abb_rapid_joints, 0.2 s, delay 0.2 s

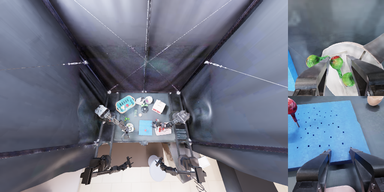R joints 36 14 58 55 -52 -17, -101 -97 29, 15 88 -46, 99 -16 2, 31. L joints -35 0 41 7 39 51, -162 196 33, -2 -17 -99, 3 99 -17, 30. Camera -252 44 1246, 44 -3 -90, 0 -100 3
T_ROB_R: MoveAbsJ [35.8,14.2,57.8,55.1,-52.5,-17.2], vmax, fine, tool0;
T_ROB_R: g_MoveTo 31.0;
T_ROB_L: MoveAbsJ [-34.6,0.3,41.4,6.6,39.4,51.3], vmax, fine, tool0;
T_ROB_L: g_MoveTo 29.8;

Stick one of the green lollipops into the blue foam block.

T_ROB_R: g_MoveTo 30.5;
T_ROB_L: MoveAbsJ [-34.3,1.1,42.4,6.7,39.1,51.2], vmax, fine, tool0;
T_ROB_L: g_MoveTo 29.2;
